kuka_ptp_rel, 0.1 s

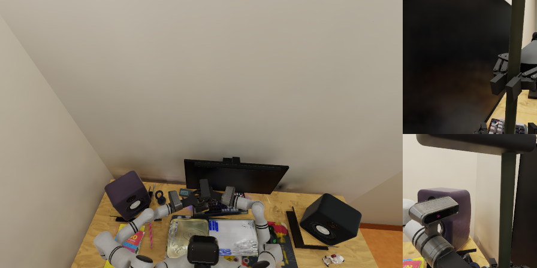R joints 29 110 -78 -100 -94 -71 130, 389 25 315, 32 92 -23, 95 -32 7, 13. L joints -22 -78 126 101 42 18 -89, 392 9 241, 46 -86 -21, -89 -45 -9, 62. Camera -59 15 1289, 68 1 -73, 4 -100 2

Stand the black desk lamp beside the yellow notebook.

R: GRIP(0.0)
L: PTP_REL {A1 0.00, A2 -0.05, A3 -0.13, A4 -0.08, A5 -0.04, A6 0.16, A7 0.05}
L: GRIP(57.7)
